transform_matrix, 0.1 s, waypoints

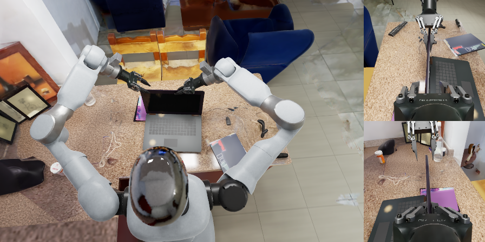R 546 -56 253, 5 80 -60, 99 -12 -8, 10. L 559 86 290, -6 -70 -71, -100 6 2, 46. Camera -92 -48 1133, 47 -3 -88, -8 -100 -1
right matrix: 0.134 0.990 0.052 0.546 0.593 -0.123 0.795 -0.056 0.794 -0.076 -0.604 0.253; gripper: 0.010
left matrix: -0.027 -0.998 -0.058 0.559 -0.712 0.060 -0.700 0.086 0.702 0.022 -0.712 0.290; gripper: 0.046

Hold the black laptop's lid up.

right matrix: 0.136 0.989 0.053 0.547 0.593 -0.124 0.796 -0.056 0.794 -0.077 -0.603 0.253; gripper: 0.000
left matrix: -0.035 -0.992 -0.121 0.559 -0.668 0.113 -0.736 0.041 0.744 0.055 -0.666 0.298; gripper: 0.045
